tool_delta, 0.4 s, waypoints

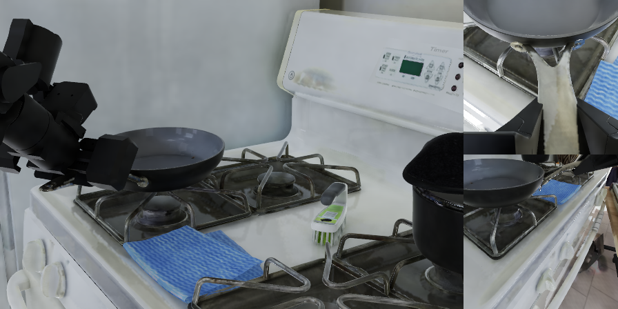R -181 280 797, 33 65 68, 90 -1 -43, 15. Camera 387, 0 30 96, 100 0 0

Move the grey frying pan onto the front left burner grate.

R494500505500500501485
